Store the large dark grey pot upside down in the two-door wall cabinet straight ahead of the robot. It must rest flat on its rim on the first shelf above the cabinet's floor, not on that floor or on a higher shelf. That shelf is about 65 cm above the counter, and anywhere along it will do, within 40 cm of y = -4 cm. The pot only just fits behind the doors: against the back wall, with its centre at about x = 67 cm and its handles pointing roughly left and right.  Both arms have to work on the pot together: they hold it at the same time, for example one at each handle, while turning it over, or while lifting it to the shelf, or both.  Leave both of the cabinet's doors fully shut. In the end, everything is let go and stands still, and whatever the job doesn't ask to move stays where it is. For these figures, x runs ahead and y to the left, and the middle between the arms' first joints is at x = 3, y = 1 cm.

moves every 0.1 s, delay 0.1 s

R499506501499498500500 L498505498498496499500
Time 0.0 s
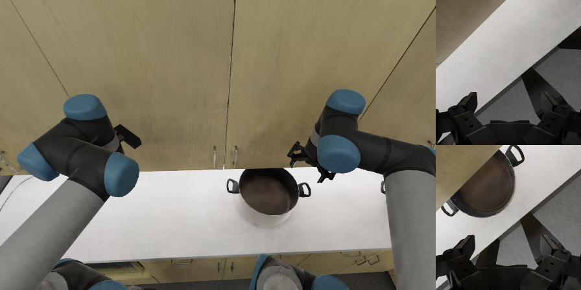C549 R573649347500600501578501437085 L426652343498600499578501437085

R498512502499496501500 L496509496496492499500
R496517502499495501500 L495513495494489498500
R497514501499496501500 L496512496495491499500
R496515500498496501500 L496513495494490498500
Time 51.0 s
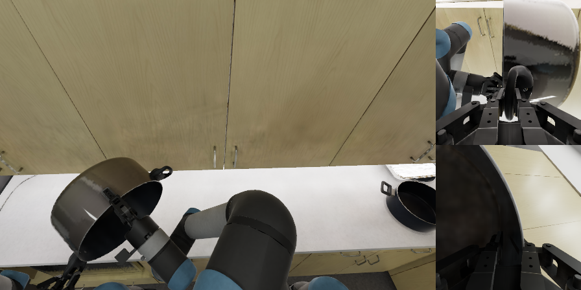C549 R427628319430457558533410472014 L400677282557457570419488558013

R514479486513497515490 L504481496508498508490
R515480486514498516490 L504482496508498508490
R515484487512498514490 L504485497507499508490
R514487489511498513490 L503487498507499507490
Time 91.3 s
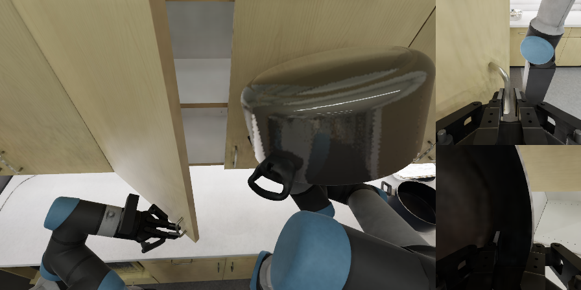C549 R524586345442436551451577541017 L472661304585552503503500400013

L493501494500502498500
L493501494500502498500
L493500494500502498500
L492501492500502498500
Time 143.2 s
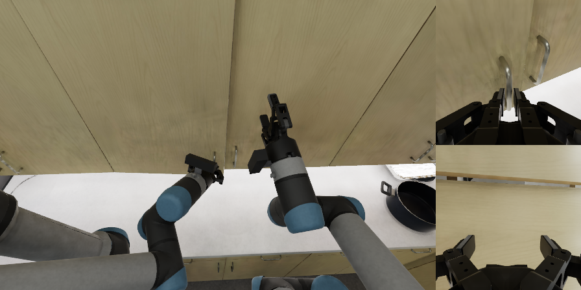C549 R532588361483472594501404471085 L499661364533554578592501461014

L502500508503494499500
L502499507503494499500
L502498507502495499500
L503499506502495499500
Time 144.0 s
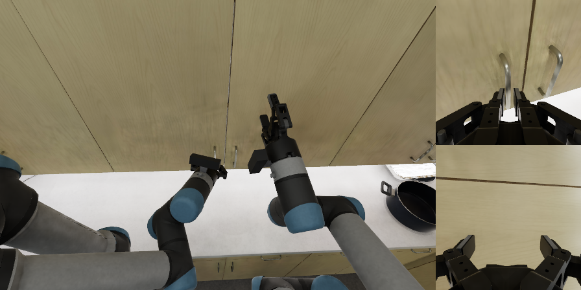C549 R532588361483472594501404471085 L499661369524549584596501473014

L502499504502497500500
L502499503502497500500
L502499503
L502499503501498499500
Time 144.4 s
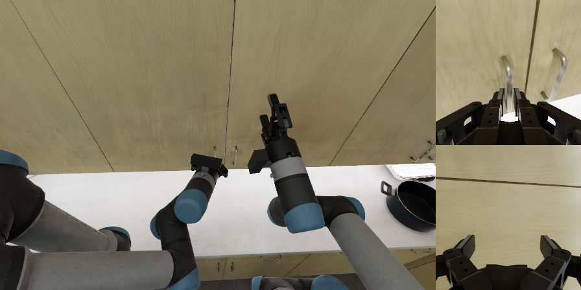C549 R532588361483472594501404471085 L499661370520547586597501476014

L502499503
L502499503501498499500
L502499502501498499500
L502499503501497499500
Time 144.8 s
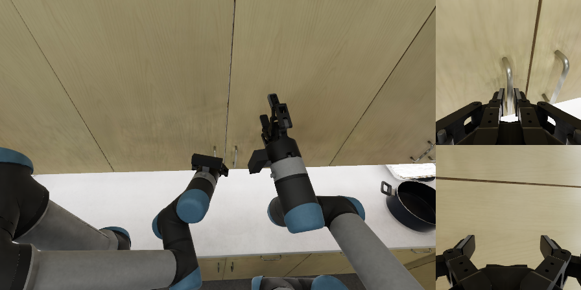C549 R532588361483472594501404471085 L499661371519546587598501478014

L502499503501498500500
L502499503501498500500
L501499503502498500500
L501499503
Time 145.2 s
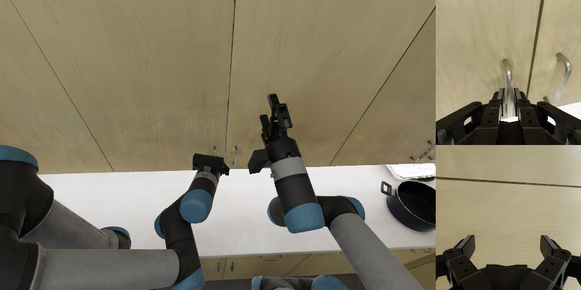C549 R532588361483472594501404471085 L499661372516545588598501481014

hold
hold
hold
hold
L500497495500499500513
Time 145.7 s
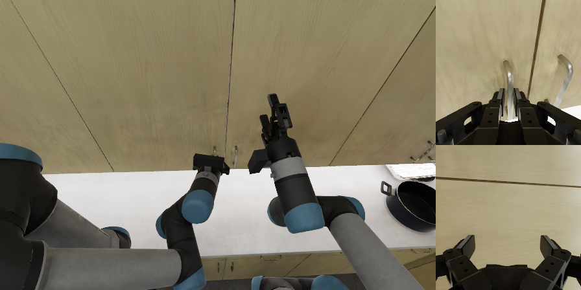C549 R532588361483472594501404471085 L500661373515544588598501482014

L499495490500499500513
L498494488500500500512
L498495489500500500511
L497496490500500500510
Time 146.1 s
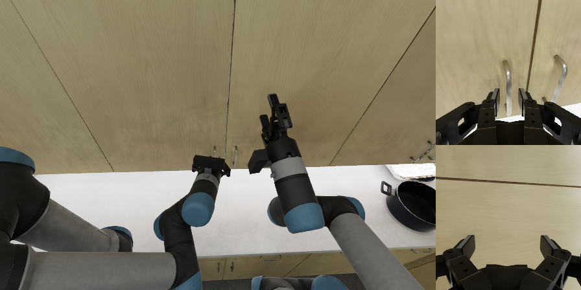C549 R532588361483472594501404471085 L499659370515544589599501483027

L498496490500500499509
L497497491
L498497492
L498498494
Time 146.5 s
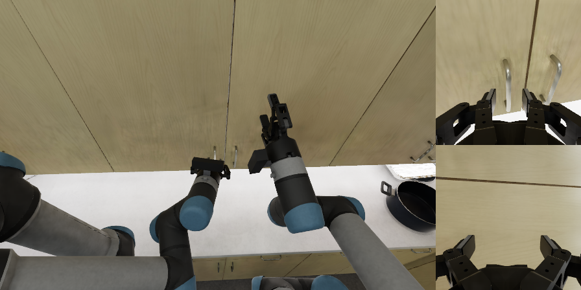C549 R532588361483472594501404471085 L499658367515544589599500483036

L498498495500500501540
L498499495500500501540
L498498494500500500540
L498499494500500500536
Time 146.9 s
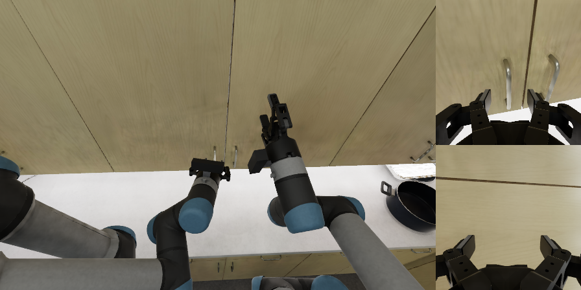C549 R532588361483472594501404471085 L499657365515544589599501483055

L498499495500500500524
L498499496500500500513
L498499496
L498499496
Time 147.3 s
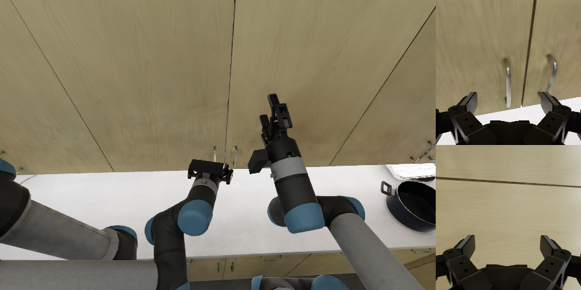C549 R532588361483472594501404471085 L498656364515544589599500483085

L498500496
L498500497
L498500497
L499500497
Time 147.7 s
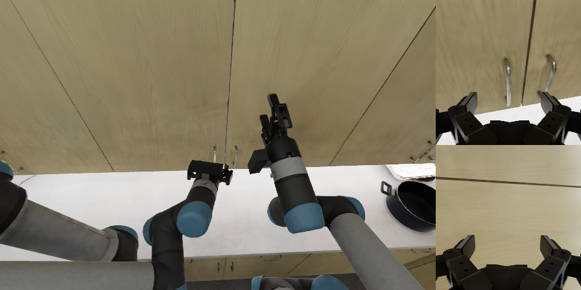C549 R532588361483472594501404471085 L498656363515544589599500483085

L499500497
L499500497
L498499497
L498499496
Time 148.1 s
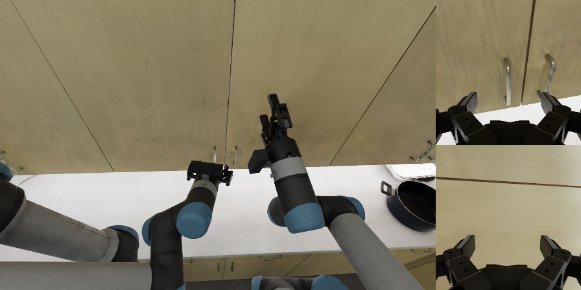C549 R532588361483472594501404471085 L498655362515544589599500483085

L498500497
L499500497
L499501498
L499501498
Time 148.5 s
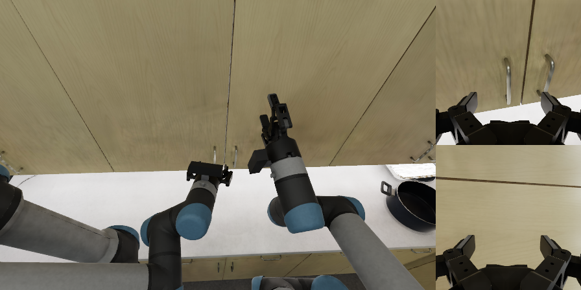C549 R532588361483472594501404471085 L498655361515544589599500483085

hold
hold
hold
hold
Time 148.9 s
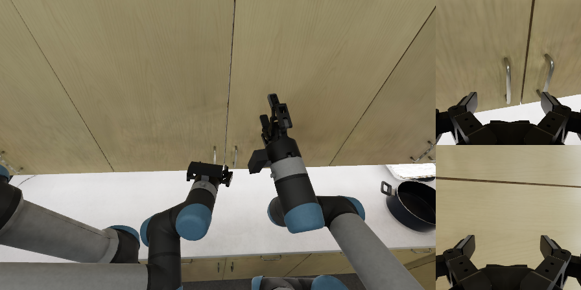C549 R532588361483472594501404471085 L498655361515544589599500483085

hold
hold
hold
hold
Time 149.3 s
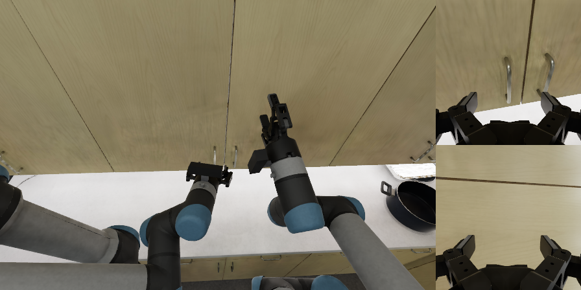C549 R532588361483472594501404471085 L498655361515544589599500483085

hold
hold
hold
hold
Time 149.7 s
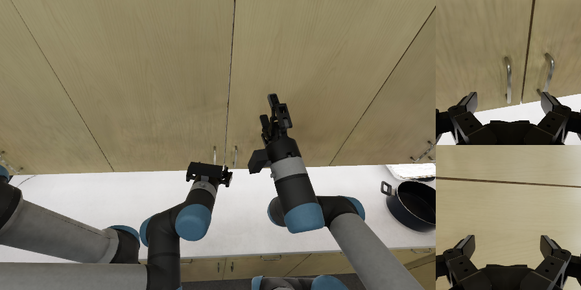C549 R532588361483472594501404471085 L498655361515544589599500483085

done
